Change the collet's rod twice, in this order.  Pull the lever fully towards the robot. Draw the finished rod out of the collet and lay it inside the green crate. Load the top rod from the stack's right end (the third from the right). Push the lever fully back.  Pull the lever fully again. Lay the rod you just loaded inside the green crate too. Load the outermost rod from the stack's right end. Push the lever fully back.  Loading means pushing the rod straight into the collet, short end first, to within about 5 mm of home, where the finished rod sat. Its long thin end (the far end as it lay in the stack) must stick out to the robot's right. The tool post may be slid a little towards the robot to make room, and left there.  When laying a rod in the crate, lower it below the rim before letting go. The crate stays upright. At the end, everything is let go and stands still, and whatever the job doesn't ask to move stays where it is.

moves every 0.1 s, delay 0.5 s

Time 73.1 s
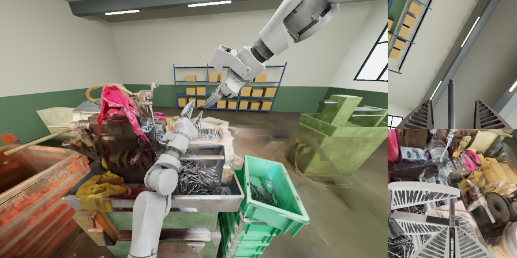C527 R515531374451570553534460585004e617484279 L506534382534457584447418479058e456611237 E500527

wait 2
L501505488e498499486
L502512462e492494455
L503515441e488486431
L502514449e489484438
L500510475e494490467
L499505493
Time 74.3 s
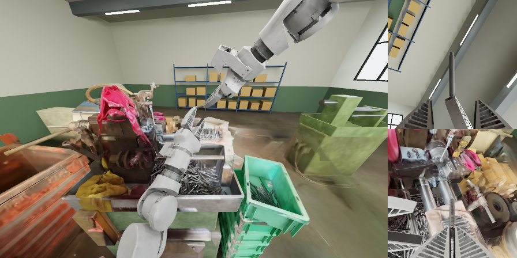C527 R515531374451570553534460585004e617484279 L508538364534457584448418479058e452607217 E500527

L496508500499499501500e498498495
L487531500497498503500e492494484
L474562498495496505500e484486468
L463590489492495507500e477476455
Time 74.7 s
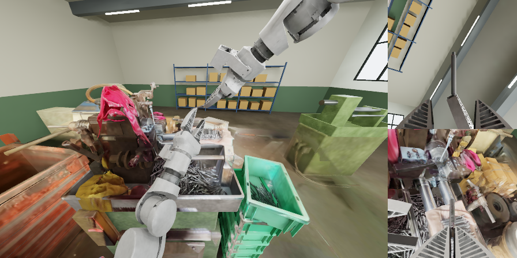C527 R515531374451570553534460585004e617484279 L508538363534457584448417479058e451606214 E500527

L451608475489494509500e472465445
L440614457488495510500e468453440
L432609439488496510500e467443442
L427595425488497509500e468435447
L425574418488498508500e470431455
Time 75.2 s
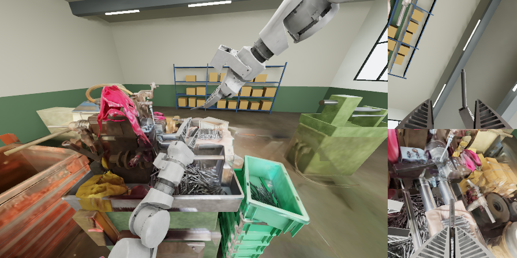C527 R515531374451570553534460585004e617484279 L497558362531463587455413479058e445600204 E500527

L429551419489498507500e473432465
L438531429492499506500e478439476
L452517445494499504500e484453485
L470508466496499502500e491470492
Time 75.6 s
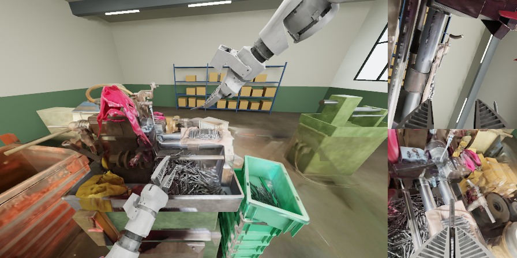C527 R515531374451570553534460585004e617484279 L469597341529479593469406488058e433581184 E500527

L487504485e496486497
L495502496
L497501500
L497501500
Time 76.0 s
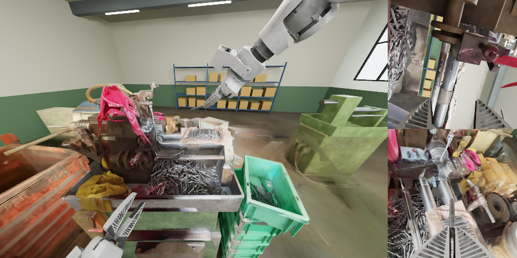C527 R515531374451570553534460585004e617484279 L443610314528490595478402496058e425560173 E500527

L497501500
L497500500
L498500500
hold
